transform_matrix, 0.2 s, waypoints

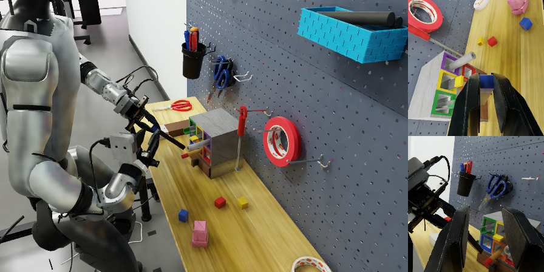R 189 -65 202, 49 80 36, 82 -56 11, 31. L 209 29 152, 60 -72 -36, -69 -24 -68, 12. Camera 162 -711 605, 20 81 -55, 97 -24 0
right matrix: -0.285 0.825 0.489 0.189 -0.242 -0.555 0.796 -0.065 0.927 0.109 0.358 0.202; gripper: 0.031
left matrix: -0.400 -0.694 0.599 0.209 -0.656 -0.241 -0.716 0.029 0.641 -0.679 -0.359 0.152; gripper: 0.012

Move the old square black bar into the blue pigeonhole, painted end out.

right matrix: -0.273 0.830 0.486 0.188 -0.224 -0.546 0.807 -0.066 0.936 0.111 0.335 0.198; gripper: 0.032
left matrix: -0.504 -0.576 0.644 0.201 -0.711 -0.146 -0.687 0.026 0.490 -0.804 -0.336 0.134; gripper: 0.000
